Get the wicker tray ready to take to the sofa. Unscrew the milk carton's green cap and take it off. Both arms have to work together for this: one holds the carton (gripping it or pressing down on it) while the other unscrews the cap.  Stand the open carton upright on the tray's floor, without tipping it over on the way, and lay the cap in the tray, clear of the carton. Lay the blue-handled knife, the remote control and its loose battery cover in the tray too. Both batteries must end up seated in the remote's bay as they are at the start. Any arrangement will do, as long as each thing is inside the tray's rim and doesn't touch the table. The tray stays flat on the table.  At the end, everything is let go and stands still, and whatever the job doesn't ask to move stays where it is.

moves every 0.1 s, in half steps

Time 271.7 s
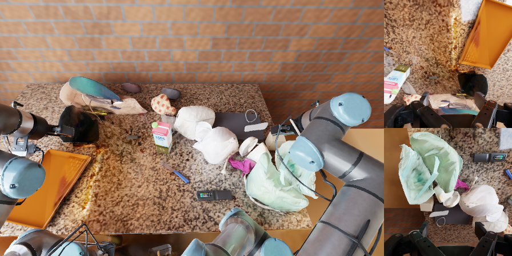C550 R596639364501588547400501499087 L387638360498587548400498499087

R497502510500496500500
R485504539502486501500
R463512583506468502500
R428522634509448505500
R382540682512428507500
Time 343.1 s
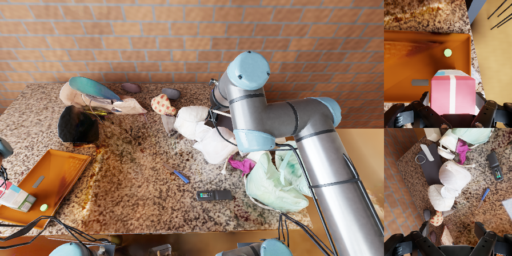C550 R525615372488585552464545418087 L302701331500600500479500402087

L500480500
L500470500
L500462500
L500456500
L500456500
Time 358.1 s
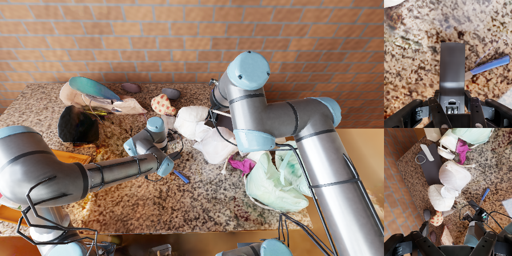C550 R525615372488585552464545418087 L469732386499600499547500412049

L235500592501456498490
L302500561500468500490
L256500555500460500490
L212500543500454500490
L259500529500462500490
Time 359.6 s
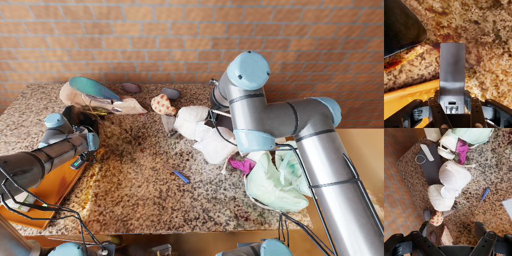C550 R525615372488585552464545418087 L357732389500600499591500458049

L293500388502462501490
L303500381502462501490
L330500387502466501490
L361500401500472500490
L401500425500480500490
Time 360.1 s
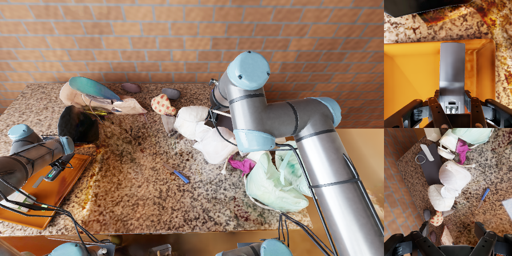C550 R525615372488585552464545418087 L330732373500600500597500475049

L437500451500488500490
L464500472500494500490
L481500485
L491500493
L495500496
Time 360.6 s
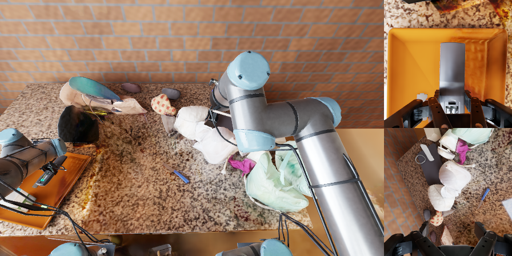C550 R525615372488585552464545418087 L324732368500600500598500479049

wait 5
L500508500
L500518500
L500526500
L500534500
L500538500
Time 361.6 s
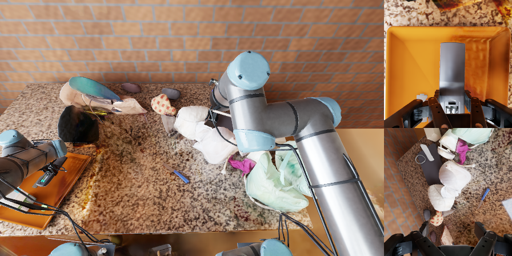C550 R525615372488585552464545418087 L323734368500600500598500479049

L500540500
L500540500
L501540498
L501532498
L501526498
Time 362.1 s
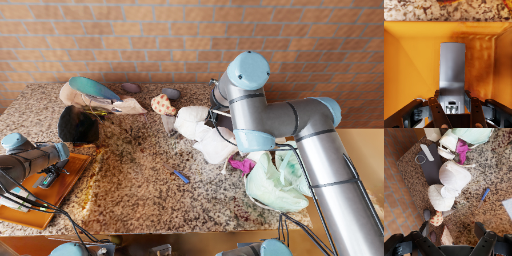C550 R525615372488585552464545418087 L323739368500600500598500479049

L500520500
L500516500
L500512500
L500510500500500500515
L501506498500500500515
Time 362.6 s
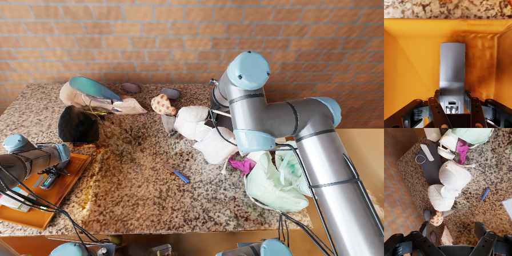C550 R525615372488585552464545418087 L323741368500600500598500479049

L501506498500500500515
L501504498498500499515
L500494500498500499515
L502482501
L502472501
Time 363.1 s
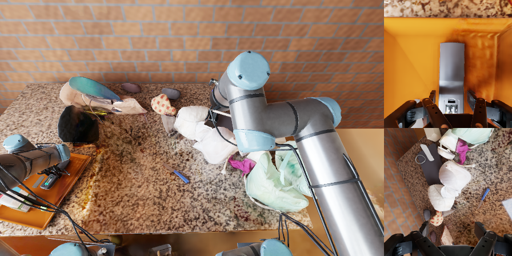C550 R525615372488585552464545418087 L323741368500600499598500479064

L500462503
L500460503502500501478
L500462503502500501478
L500464503502500501478
L500466503
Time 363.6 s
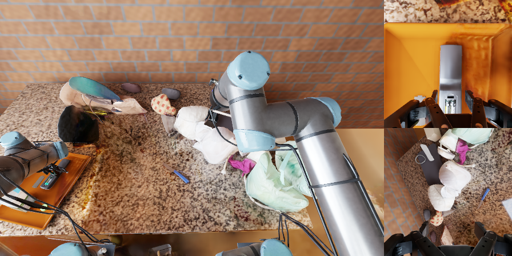C550 R525615372488585552464545418087 L323737368500600499598500479056

L500472503500500500485
L499480502
L499486502
L499492502
L499494502
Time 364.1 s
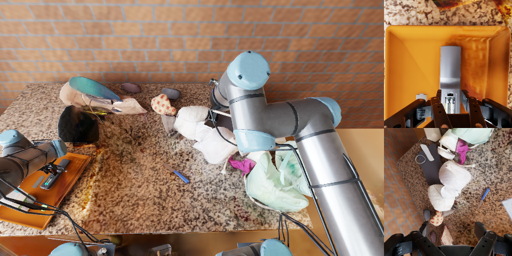C550 R525615372488585552464545418087 L323734368500600499598500479042

L499496502
L500496503
hold
hold
hold
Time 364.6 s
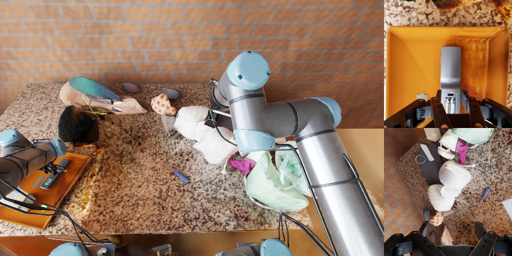C550 R525615372488585552464545418087 L323733368500600499598500479042

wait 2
L508502506500502500500
L528502522500510500500
L561502548500526500500
L605502577500542500500
L652502604500562500500
L702504625500580500500
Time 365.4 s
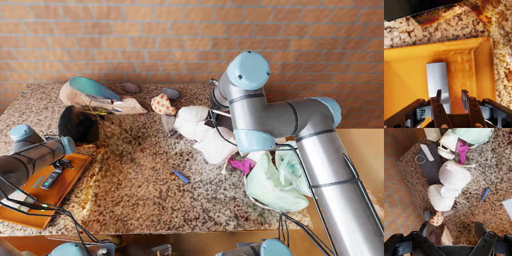C550 R525615372488585552464545418087 L335733377500600500593500464042

L750506635500594500500
L708506605500576500500
L741506601500586500500
L776504589500596500500
L727504567500578500500
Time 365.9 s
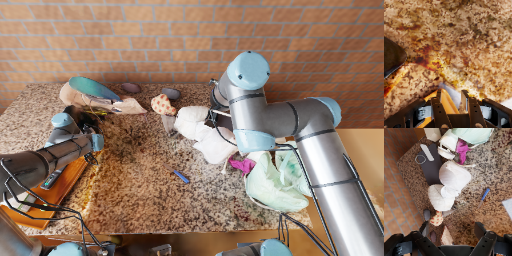C550 R525615372488585552464545418087 L370733394500600500568500427042

L770504557500592500500
L702504534500568500500
L751506524499582502500
L794506504499596502500
L745506499499580502500
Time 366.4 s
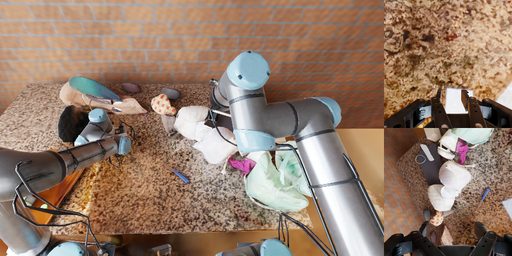C550 R525615372488585552464545418087 L408733400500600500531500405042

L779506478499592502500
L705506475500568500500
L738506453500580500500
L762506429500588500500
L713504439500572500500
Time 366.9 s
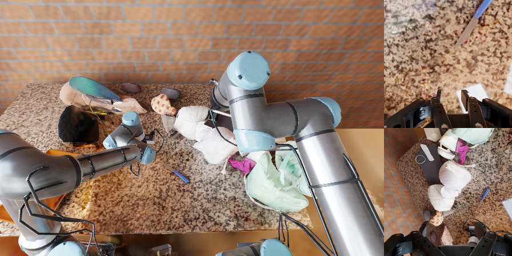C550 R525615372488585552464545418087 L445734395500600500489500401042

L731504417500580500500
L727504401500580500500
L727506386500582500500
L711506381499578502500
L676506392499566502500
